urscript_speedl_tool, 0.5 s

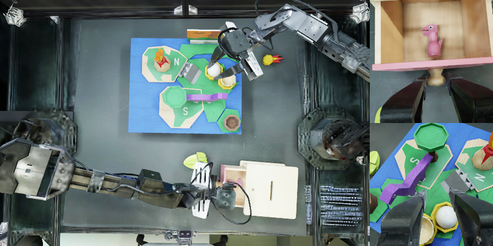R 64 674 175, -70 59 -40, -49 2 87, 28. L 82 801 -147, 59 81 -3, -6 1 -100, 20. Camera 861, -2 100 5, 100 2 0

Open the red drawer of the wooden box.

speedl(in_tool([0.000, 0.000, 0.000, 0.00, 0.00, 0.00]), a=5) # right
rq_move(136) # right
speedl(in_tool([-0.024, -0.001, -0.018, 0.00, 0.00, 0.00]), a=5) # left
rq_move(224) # left
